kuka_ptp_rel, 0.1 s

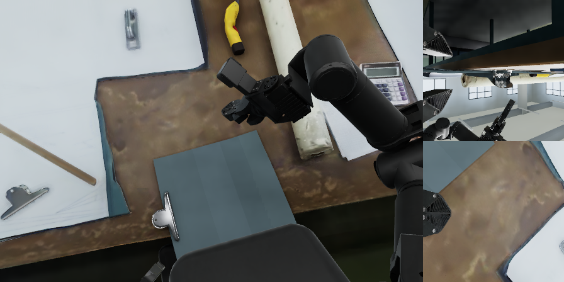R joints -50 -37 36 -111 -97 89 -35, 451 -75 147, 31 38 -87, 77 -64 0, 0. L joints 61 32 3 -98 77 23 -66, 77 186 8, 65 -76 -1, 0 -1 100, 50. Camera 153 23 859, 29 -5 -95, -17 -98 0

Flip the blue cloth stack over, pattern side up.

R: PTP_REL {A1 -0.07, A2 0.07, A3 0.11, A4 0.13, A5 -0.11, A6 0.07, A7 -0.15}
L: PTP_REL {A1 -0.35, A2 -1.19, A3 -0.83, A4 -0.61, A5 -0.27, A6 -0.21, A7 1.01}
L: GRIP(49.6)
